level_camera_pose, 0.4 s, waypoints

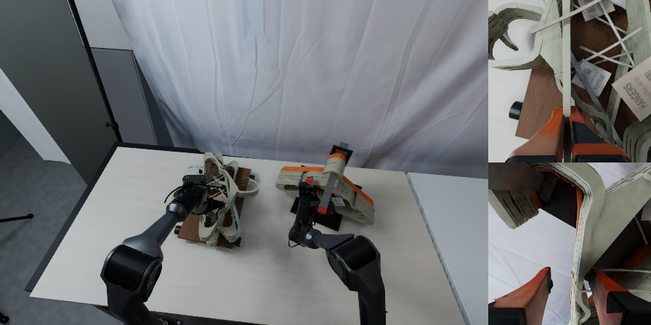R 273 783 577, 32 1 95, 45 88 -16, 44. L -137 816 482, -2 94 33, 100 0 6, 5. Camera 946, 2 75 66, 100 -2 0
R568696394532501595545588484044 L466704370498594533600500506005

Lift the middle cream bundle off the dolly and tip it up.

R557701387531505595542589481044 L468689374504590543599492507000
